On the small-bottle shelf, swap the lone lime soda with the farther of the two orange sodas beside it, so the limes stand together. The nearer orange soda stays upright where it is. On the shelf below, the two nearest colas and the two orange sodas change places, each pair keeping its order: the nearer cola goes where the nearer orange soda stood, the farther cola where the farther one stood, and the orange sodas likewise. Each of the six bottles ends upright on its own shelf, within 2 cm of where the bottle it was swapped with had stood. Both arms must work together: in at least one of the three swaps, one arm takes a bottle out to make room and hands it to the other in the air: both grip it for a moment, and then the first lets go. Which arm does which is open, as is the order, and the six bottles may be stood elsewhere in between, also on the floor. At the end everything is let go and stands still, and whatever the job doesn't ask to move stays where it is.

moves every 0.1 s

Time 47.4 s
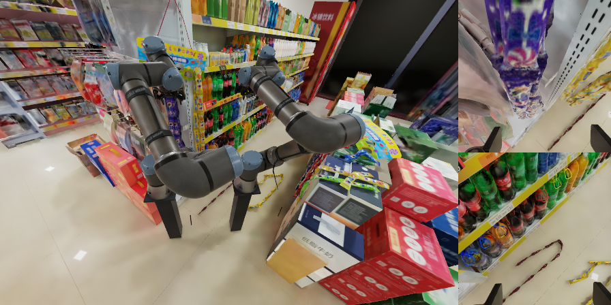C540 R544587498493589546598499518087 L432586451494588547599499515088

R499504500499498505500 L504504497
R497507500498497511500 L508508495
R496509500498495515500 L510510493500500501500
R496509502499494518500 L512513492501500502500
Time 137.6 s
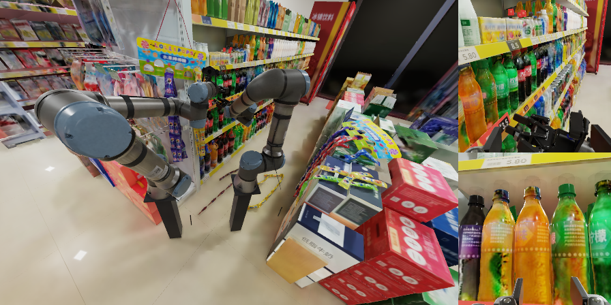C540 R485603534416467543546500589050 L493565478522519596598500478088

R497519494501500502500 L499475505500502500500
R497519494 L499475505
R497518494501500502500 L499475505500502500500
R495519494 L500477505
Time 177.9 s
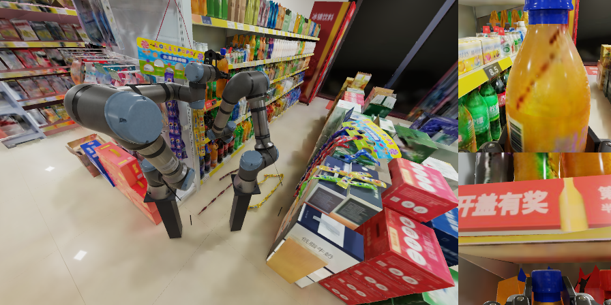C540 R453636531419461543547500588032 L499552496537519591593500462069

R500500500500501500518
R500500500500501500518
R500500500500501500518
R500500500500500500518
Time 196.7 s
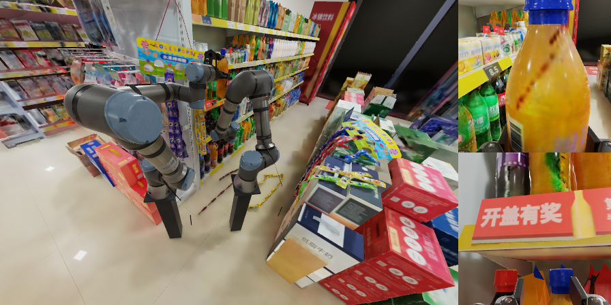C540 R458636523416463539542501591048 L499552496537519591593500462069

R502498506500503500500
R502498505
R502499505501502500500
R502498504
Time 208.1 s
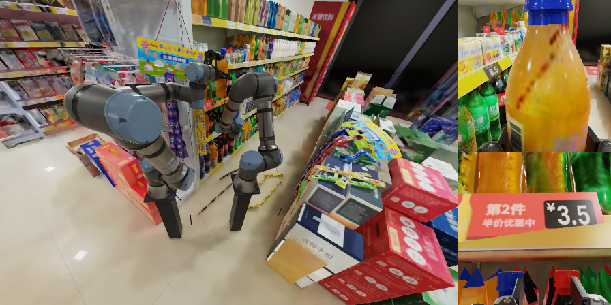C540 R474636550424463553557501582050 L499552496537519591593500462069

R505500509
R504501508
R504500508
R503500507
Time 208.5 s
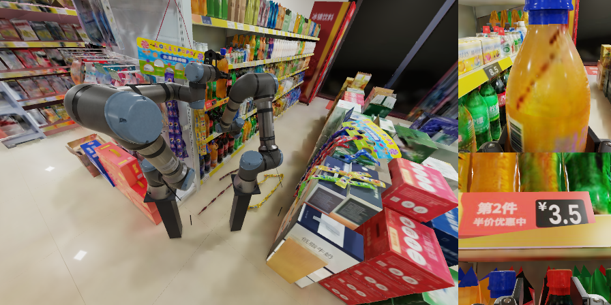C540 R475636552424463553557501582050 L499552496537519591593500462069

R503500506
R503500506
R502500505
R502500505
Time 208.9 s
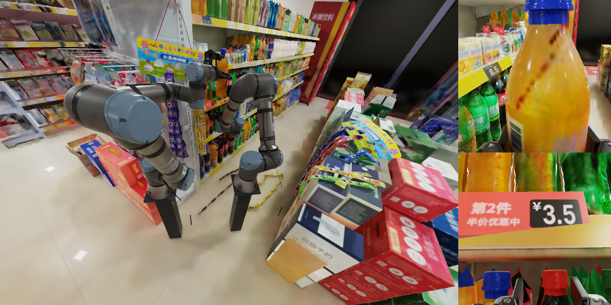C540 R476636554424462553557500582050 L499552496537519591593500462069

R502500504
R502500504
R502500504
R502500504
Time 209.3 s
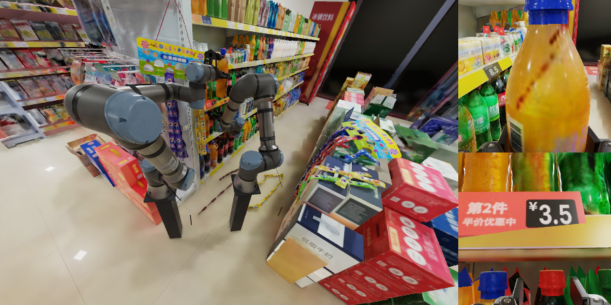C540 R476636555424462553557500582050 L499552496537519591593500462069

R502500504
R502501504500501500500
R502501504
R502501504
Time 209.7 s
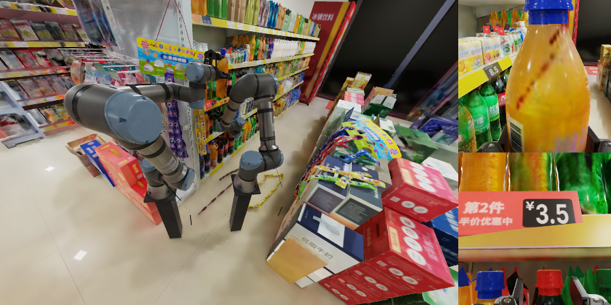C540 R476636555424463553557501582050 L499552496537519591593500462069

R502500504
R501500504
R501500503
R501500502
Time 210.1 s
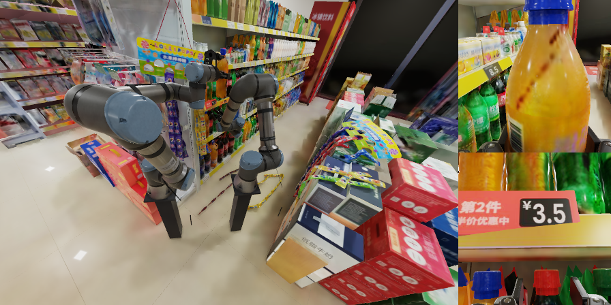C540 R477636556424463554558501582050 L499552496537519591593500462069

hold
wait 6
R495499503
R490499507
R485499510
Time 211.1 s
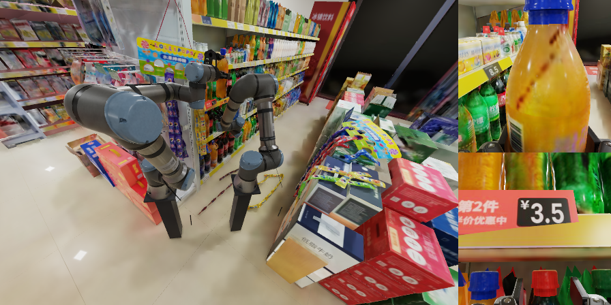C540 R476636557425462554558500581050 L499552496537519591593500462069

R485499511
R485500511
R486500510
R488500508
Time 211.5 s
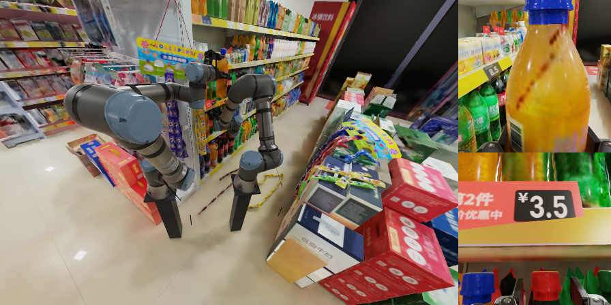C540 R473636560425462554558500581050 L499552496537519591593500462069

R491500507
R494500504499500500460
R496500503499500500460
R498500501499500500460
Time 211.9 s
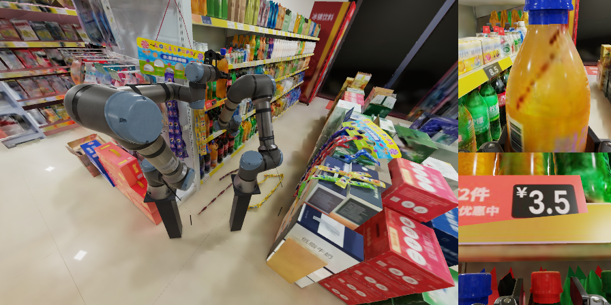C540 R471636561425463554558500581046 L499552496537519591593500462069

hold
R499500500500500500460
R499500500500500500468
R499500500500500500468
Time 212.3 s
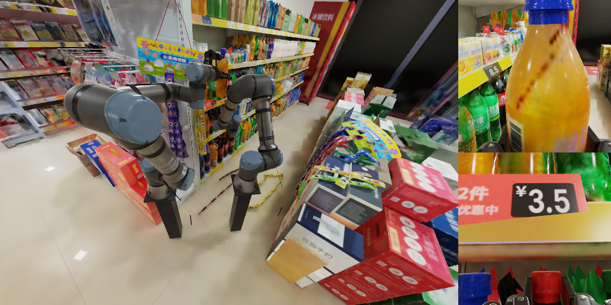C540 R471636561425463554558501581031 L499552496537519591593500462069

R499500500500500500468
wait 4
R501494500
R501489500
R506489496
R511489492
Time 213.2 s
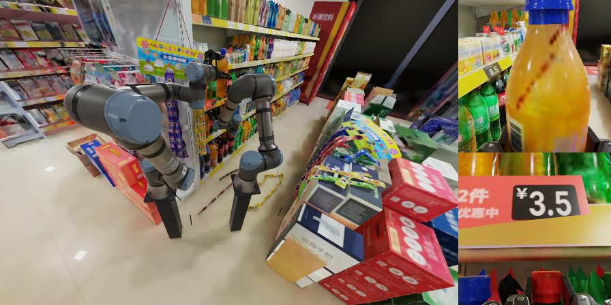C540 R471635561424463554558501581031 L499552496537519591593500462069

R516491489
R519494487
R520495486
R521496486
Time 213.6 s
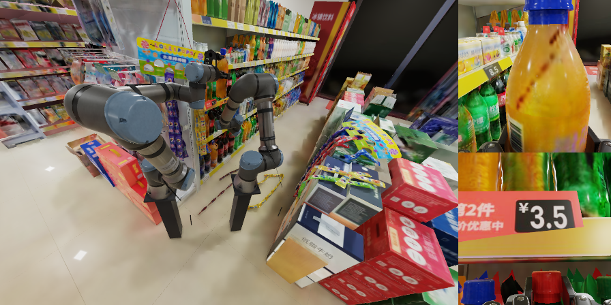C540 R475634558424463554558501581031 L499552496537519591593500462069

R521496486
R520496486
R520496486
R520496485
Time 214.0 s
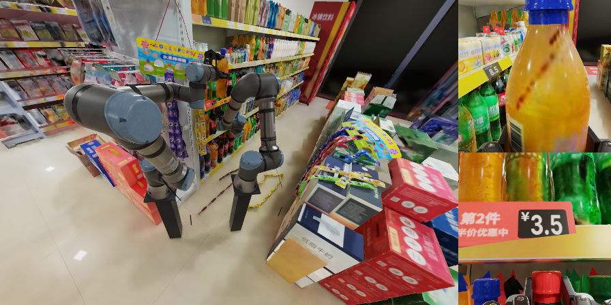C540 R479634555424463554558501581031 L499552496537519591593500462069

R521496485
R521497485
R519497484
R517497483
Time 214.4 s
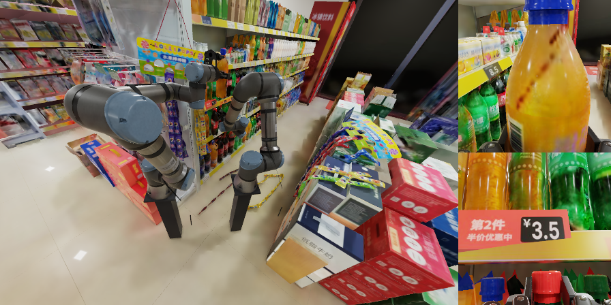C540 R484634551424463554558501581031 L499552496537519591593500462069

R509497481
R503497480501499500490
R496497479501498500490
R491497479
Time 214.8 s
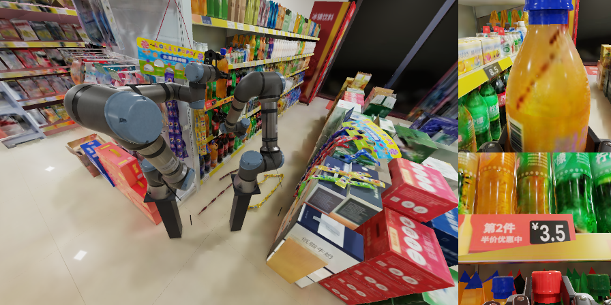C540 R485634546424463554557501582031 L499552496537519591593500462069

R489497479501497501490
R487497479
R487497479
R486497479500498500490
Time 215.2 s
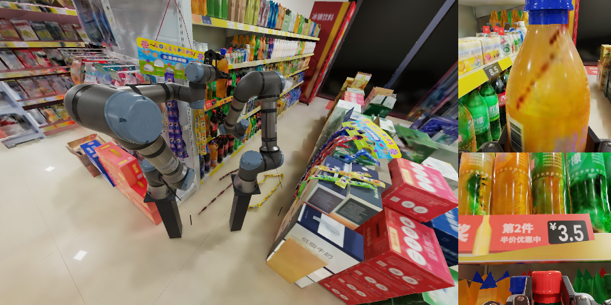C540 R482634541423463552556501583031 L499552496537519591593500462069

R486497479501498500490
R487497480501498500490
R487497480501497500490
R487497480
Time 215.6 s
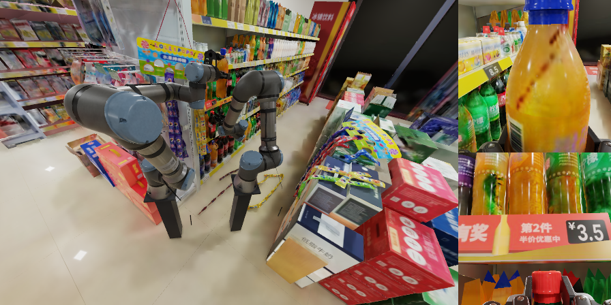C540 R478634537422463550554501584031 L499552496537519591593500462069

R487497480
R486497480500498501490
R486497480500498501490
R486497480500497501490
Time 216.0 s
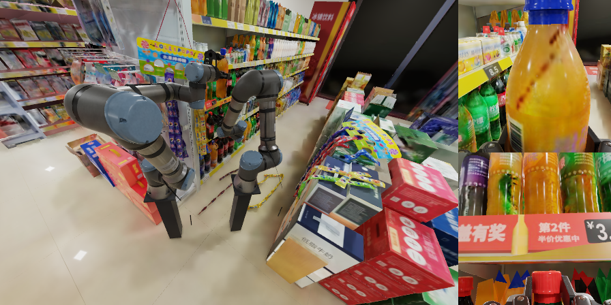C540 R475634532421463549552501585031 L499552496537519591593500462069

R486497480
R487497480
R487497480501498500490
R487497480
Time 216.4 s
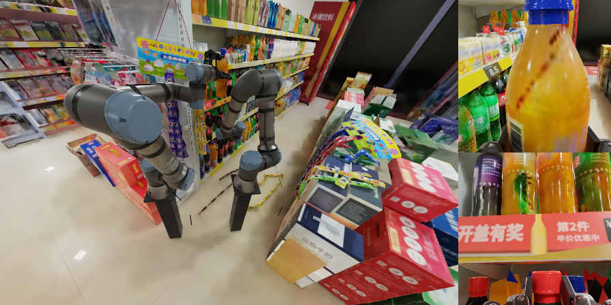C540 R471633527420463547551501586031 L499552496537519591593500462069

R486497480501498500490
R486497480501497500490
R484497485
R483498489
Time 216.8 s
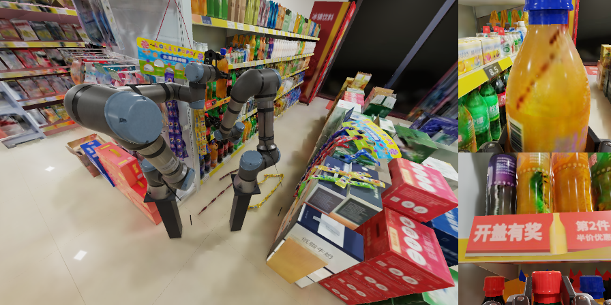C540 R468633522419463546549501587031 L499552496537519591593500462069

R481498497
R481498503
R480498509
R480498512
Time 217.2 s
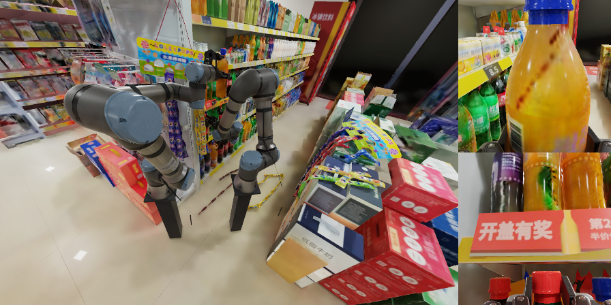C540 R463633522419463545548501588031 L499552496537519591593500462069

R481499513
R483499512
R484499512
R486499511
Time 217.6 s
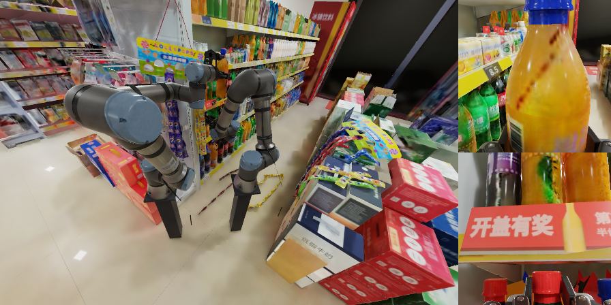C540 R459633525418463545548501588031 L499552496537519591593500462069

R487499510
R488499509
R491499507
R492498507
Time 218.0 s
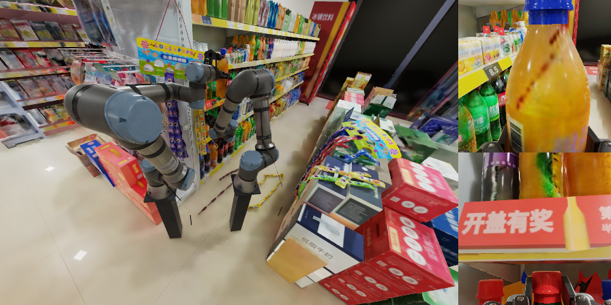C540 R456633527418463545548501588031 L499552496537519591593500462069

R493498506501500501490
R493498506
R493499506
R494498505501500502490
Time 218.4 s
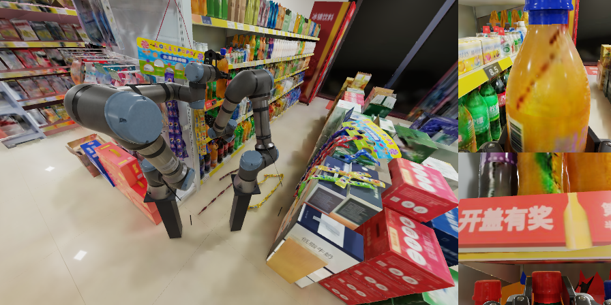C540 R454633529419463545548500588031 L499552496537519591593500462069

R494498505
R495499504
R496500503
R497501503
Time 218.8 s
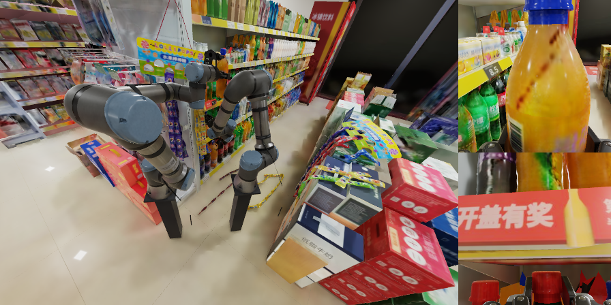C540 R453633529419462544548501588031 L499552496537519591593500462069

R498502502
R498502502
R499502502
R499502502
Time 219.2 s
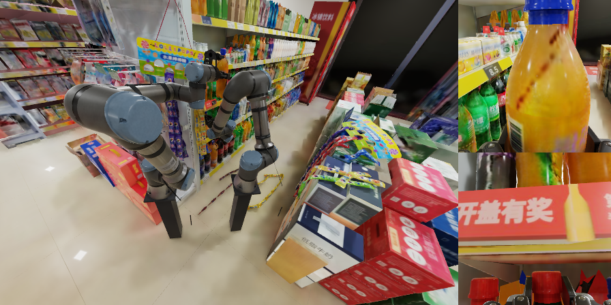C540 R452634530419462544548501588031 L499552496537519591593500462069

R499501502501500501490
R499502502
R500502501
R500502501
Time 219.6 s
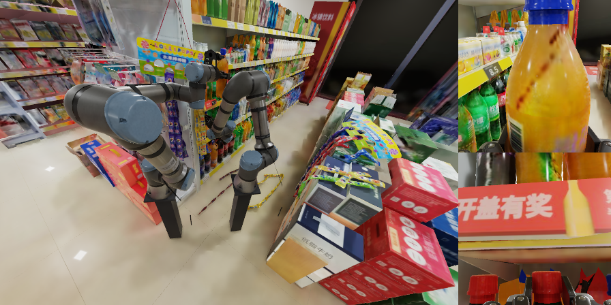C540 R452635530419461544548500588031 L499552496537519591593500462069

R500502500
R500502500
hold
hold
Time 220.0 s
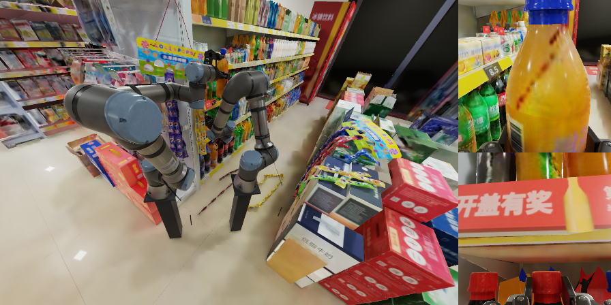C540 R452636530419461544548500588031 L499552496537519591593500462069

hold
hold
hold
R501500501500500501518
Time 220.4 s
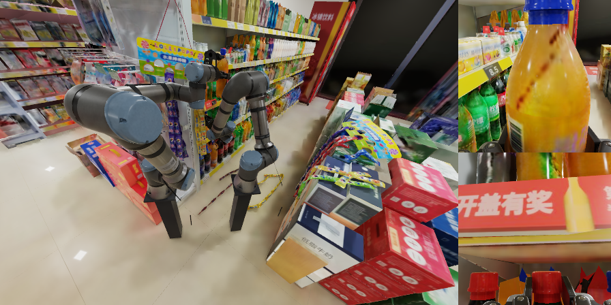C540 R452636530419461544548500588031 L499552496537519591593500462069

R501500501500500500518
R500500501500500500518
R500500500500500500518
R500500500500500500518
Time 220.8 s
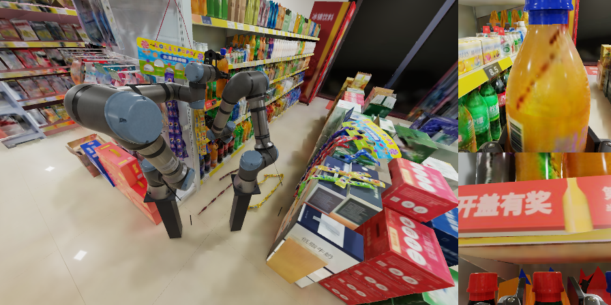C540 R452636530419460544548500588047 L499552496537519591593500462069

R500501500500500500505
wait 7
R504499498
R508499496
R513499493
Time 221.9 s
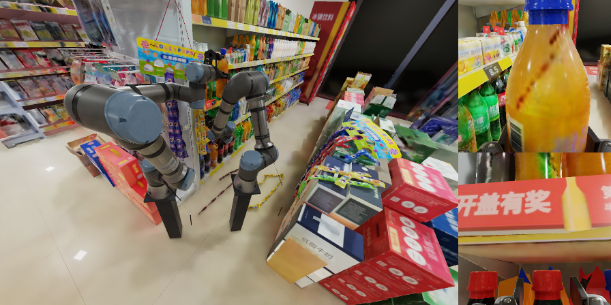C540 R453636530419460544548500588049 L499552496537519591593500462069

R517499490
R519498489499500499500
R521498488
R522498488
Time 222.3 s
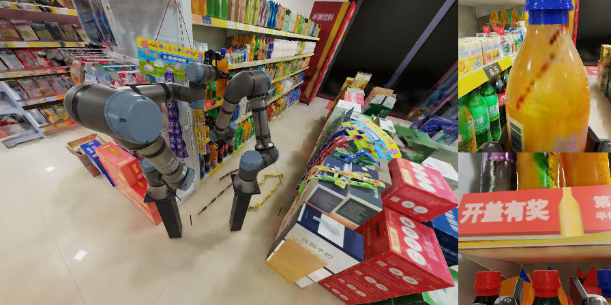C540 R457636528419461544548501588049 L499552496537519591593500462069

R522498488
R522498488
R520498489
R520496489500500499500
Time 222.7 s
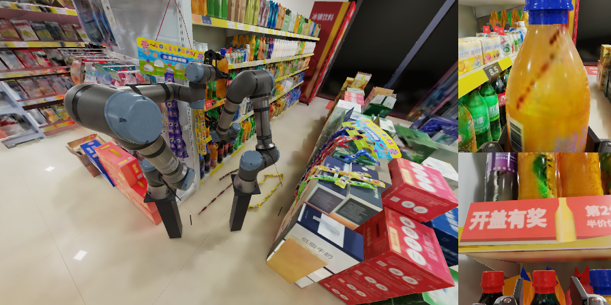C540 R462636525419462544548501588049 L499552496537519591593500462069

R520494490
R524484490
R528475490
R536460489
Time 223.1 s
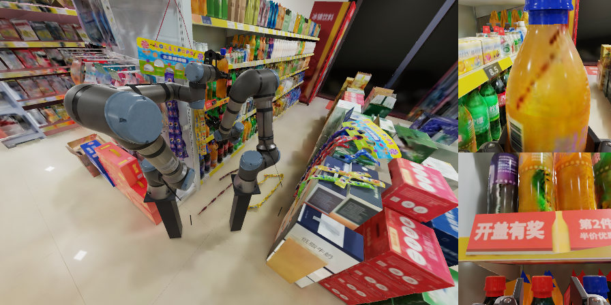C540 R468633523419462544548500588049 L499552496537519591593500462069

R543447488
R549437487500501500500
R553431486
R556428486
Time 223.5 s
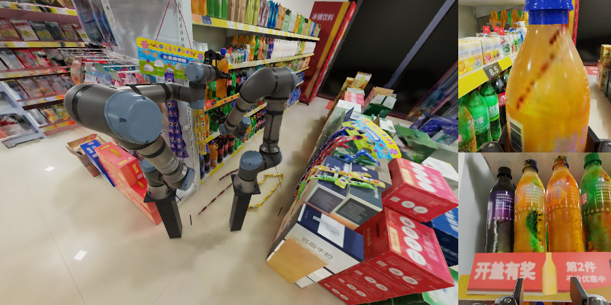C540 R479619520419462545548500588049 L499552496537519591593500462069

R543445488
R543444488
R544442488501501501500
R548435488
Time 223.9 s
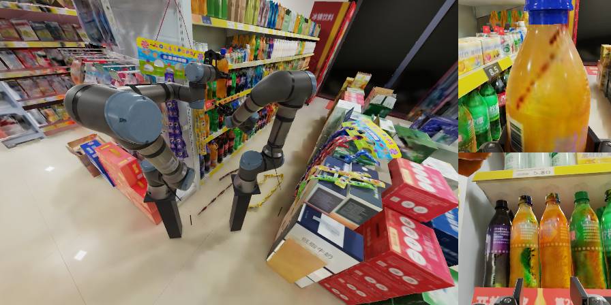C540 R490605518419462545549500587049 L499552496537519591593500462069

R552430487
R555427486
R542443488
R541442485500501500500
